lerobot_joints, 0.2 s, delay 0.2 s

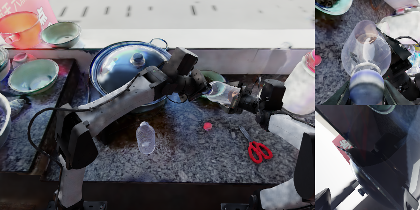R joints -6 86 44 15 -47 110, 404 -231 187, 68 66 -30, -61 30 -73, 77. L joints -49 116 112 -34 11 -67, 355 -140 263, 38 -71 -60, 4 -63 78, 34. Camera -116 9 791, 60 2 -80, 2 -100 -1
{"right_j1.pos": -6.4, "right_j2.pos": 85.9, "right_j3.pos": 44.4, "right_j4.pos": 15.1, "right_j5.pos": -47.2, "right_j6.pos": 109.7, "right_grip.pos": 78, "left_j1.pos": -48.6, "left_j2.pos": 115.7, "left_j3.pos": 112.4, "left_j4.pos": -34.1, "left_j5.pos": 10.8, "left_j6.pos": -66.6, "left_grip.pos": 35}

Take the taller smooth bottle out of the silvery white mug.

{"right_j1.pos": -6.2, "right_j2.pos": 85.7, "right_j3.pos": 44.9, "right_j4.pos": 14.7, "right_j5.pos": -48.0, "right_j6.pos": 109.5, "right_grip.pos": 67, "left_j1.pos": -49.2, "left_j2.pos": 116.9, "left_j3.pos": 113.0, "left_j4.pos": -33.0, "left_j5.pos": 9.8, "left_j6.pos": -13.2, "left_grip.pos": 31}
